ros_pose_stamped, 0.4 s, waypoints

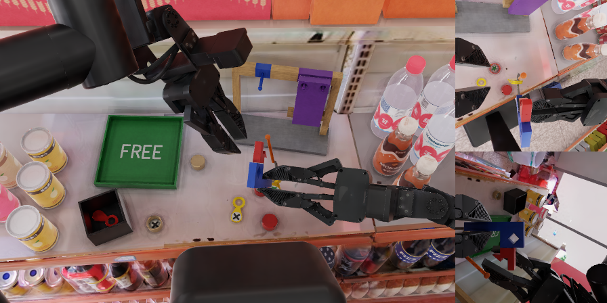R 319 -38 174, 26 93 -25, 88 -12 46, 14. L 397 18 177, -25 -47 -85, -94 32 10, 29. Camera 1 -2 852, 49 4 -87, 2 -100 -4
right_pose: {position: {x: 0.3186, y: -0.0384, z: 0.1735}, orientation: {x: -0.492, y: -0.620, z: -0.562, w: 0.239}}
right_gripper: {position: 0.0141}
left_pose: {position: {x: 0.3966, y: 0.0176, z: 0.1769}, orientation: {x: 0.571, y: -0.773, z: 0.119, w: 0.248}}
left_gripper: {position: 0.0287}

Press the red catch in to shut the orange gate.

right_pose: {position: {x: 0.3146, y: 0.0033, z: 0.1577}, orientation: {x: -0.576, y: -0.544, z: -0.520, w: 0.321}}
right_gripper: {position: 0.0004}
left_pose: {position: {x: 0.4097, y: 0.0266, z: 0.1747}, orientation: {x: 0.512, y: -0.705, z: 0.330, w: 0.363}}
left_gripper: {position: 0.0037}
